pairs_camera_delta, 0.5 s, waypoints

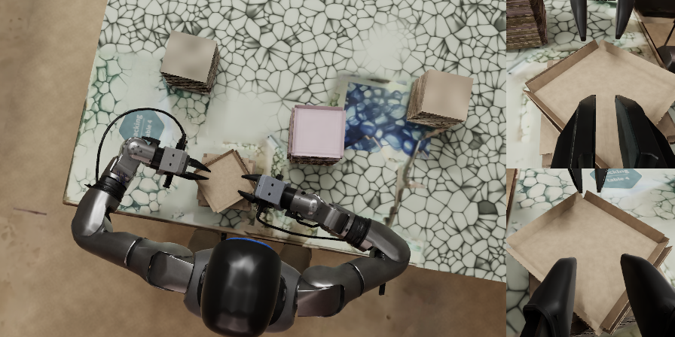R -22 37 1109, -88 -25 41, 32 -94 10, 30. L -108 12 1105, 88 30 36, -28 95 -10, 13. Camera 1201, 0 -9 -100

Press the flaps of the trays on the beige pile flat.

R: position x=+3 y=+5 z=+30 rotation rx=+0.1 ry=+0.0 rz=-0.2 grip=+1 | L: position x=-8 y=+4 z=+27 rotation rx=+0.3 ry=-0.4 rz=-4.2 grip=+18
